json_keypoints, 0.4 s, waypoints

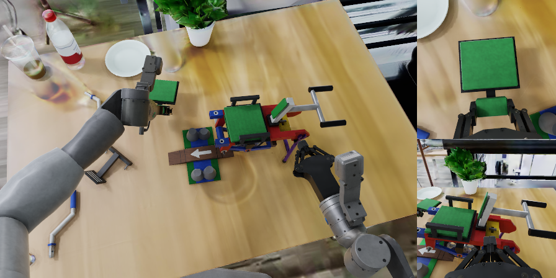R 439 -152 222, 91 37 -18, 38 -92 3, 0. L 587 217 60, 50 -1 -87, -2 -100 0, 46. Camera 123 25 878, 43 4 -90, 10 -100 0
{"right": {"points": [329.4, -196.4, 243.4, 435.1, -142.9, 222.0, 442.7, -161.4, 222.6]}, "left": {"points": [527.3, 217.8, 164.0, 586.8, 184.2, 60.1, 588.0, 249.8, 60.2]}}

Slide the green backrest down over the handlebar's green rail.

{"right": {"points": [329.3, -196.6, 243.3, 435.0, -143.1, 222.0, 442.6, -161.6, 222.6]}, "left": {"points": [505.0, 227.4, 212.0, 559.0, 209.7, 105.8, 566.4, 228.5, 108.4]}}
